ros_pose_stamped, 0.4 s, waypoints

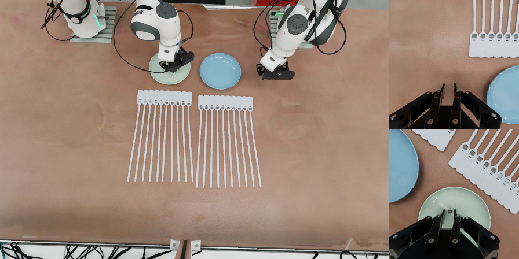R 223 -73 23, 1 3 -100, 56 -83 -1, 27. L 269 359 41, -1 0 -100, -1 -100 0, 27. Camera 860 20 1022, -31 1 -95, -2 100 1
right_pose: {position: {x: 0.2232, y: -0.0732, z: 0.0235}, orientation: {x: -0.957, y: -0.290, z: -0.010, w: 0.010}}
right_gripper: {position: 0.0272}
left_pose: {position: {x: 0.2693, y: 0.3587, z: 0.0410}, orientation: {x: -1.000, y: 0.005, z: 0.004, w: 0.002}}
left_gripper: {position: 0.0275}

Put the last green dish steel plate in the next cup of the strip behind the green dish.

right_pose: {position: {x: 0.2231, y: -0.0712, z: 0.0175}, orientation: {x: -0.958, y: -0.288, z: -0.011, w: 0.011}}
right_gripper: {position: 0.0271}
left_pose: {position: {x: 0.2693, y: 0.3593, z: 0.0402}, orientation: {x: -1.000, y: 0.004, z: 0.004, w: 0.002}}
left_gripper: {position: 0.0274}
